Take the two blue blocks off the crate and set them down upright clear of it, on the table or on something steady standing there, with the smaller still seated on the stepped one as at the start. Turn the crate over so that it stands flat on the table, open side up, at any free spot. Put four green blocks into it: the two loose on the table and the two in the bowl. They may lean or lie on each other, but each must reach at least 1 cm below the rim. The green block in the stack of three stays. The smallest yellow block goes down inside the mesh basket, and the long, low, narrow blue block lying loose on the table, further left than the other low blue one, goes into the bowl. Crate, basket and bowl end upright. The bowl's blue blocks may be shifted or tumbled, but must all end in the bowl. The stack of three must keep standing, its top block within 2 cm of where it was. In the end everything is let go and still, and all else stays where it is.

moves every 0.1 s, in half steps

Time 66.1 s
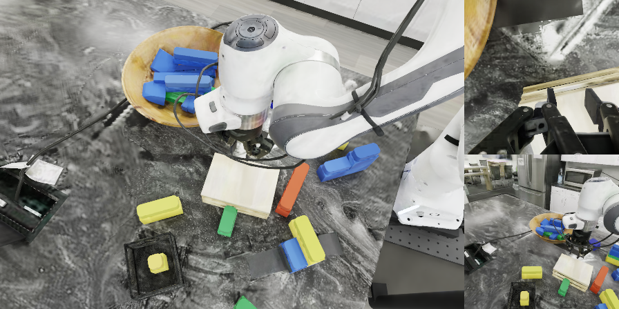C563 R510658328499600501587502451037e617539318

R444498467512622482500
R435508469509628479500
R429512472507632479500
R433512477505624479500
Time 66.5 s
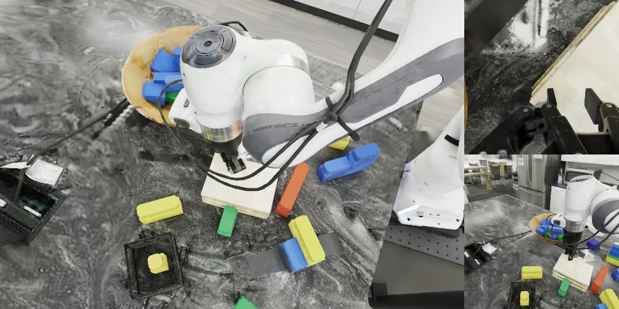C563 R502657322508600503535500406037e607542322

R441512479503614478500
R455510484502596480500
R466506488502582482500
R470506489502560484500
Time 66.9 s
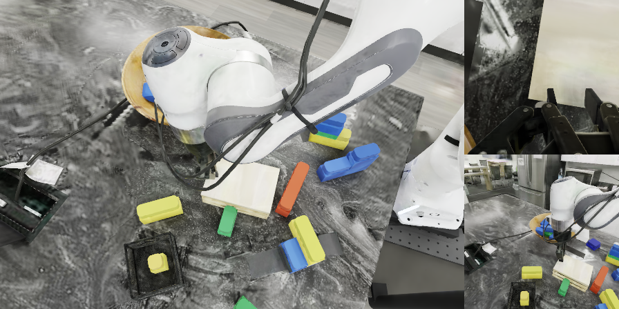C563 R495658319514599497487499401037e596545326

R471506485501542488500
R479504485500526490500
R490502490500514490500
R499498494500508492500
